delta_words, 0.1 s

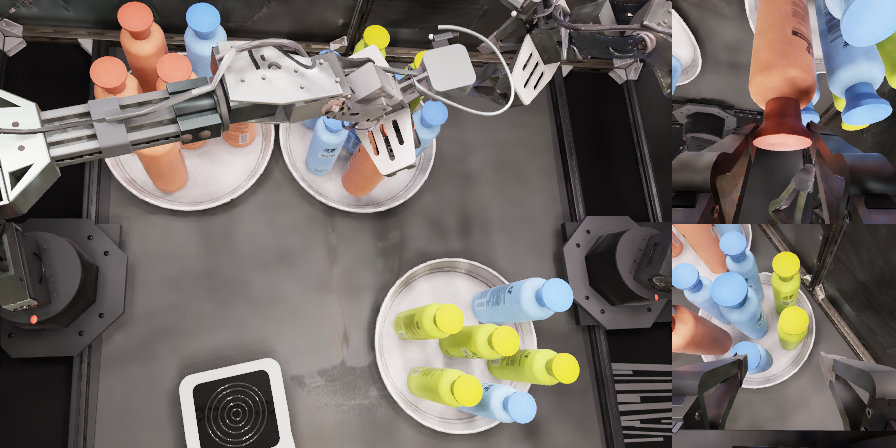R 297 588 377, -48 83 29, 52 0 85, 65. L 191 601 284, 58 79 19, -30 0 95, 38. Camera 846, 17 96 24, 99 -17 0

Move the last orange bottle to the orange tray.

R right 0 tipaway 0 open 1 L right 2 up 19 tipaway 1 tipright 2 close 38
